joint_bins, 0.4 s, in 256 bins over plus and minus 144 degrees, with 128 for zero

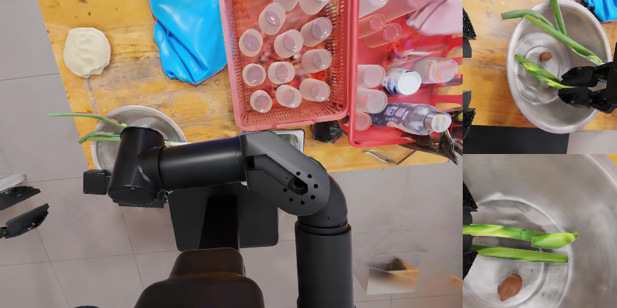R joints -83 -1 93 -94 -129 67 -45, 222 144 75, -9 22 -97, 97 -21 -14, 9. L joints 68 49 76 -129 28 11 -90, 206 393 223, 11 -60 -79, -98 -17 -1, 32. Camera 451 -108 738, -31 4 -95, -9 -100 -1

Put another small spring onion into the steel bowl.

130 128 127 129 130 129 128 6 128 128 128 128 128 128 128 103
